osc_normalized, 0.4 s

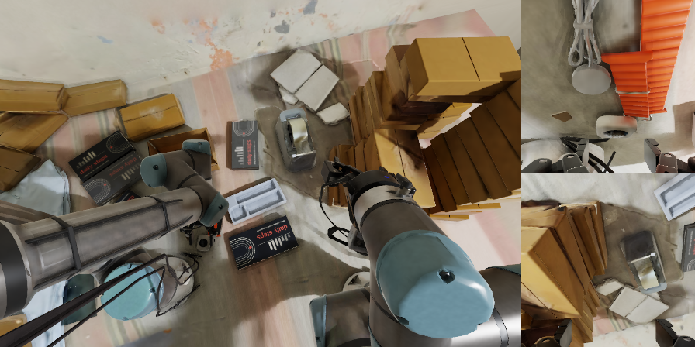R 281 -174 331, 70 -12 -71, 18 98 1, 87. L 128 214 31, -78 -1 -62, 1 -100 0, 61. Camera 81 2 761, 37 5 -93, 7 -100 -3

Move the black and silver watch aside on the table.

[0.000, 0.000, 0.000, 0.000, 0.000, 0.000, -0.99, 0.002, -0.003, -0.022, 0.000, 0.000, 0.000, -0.40]
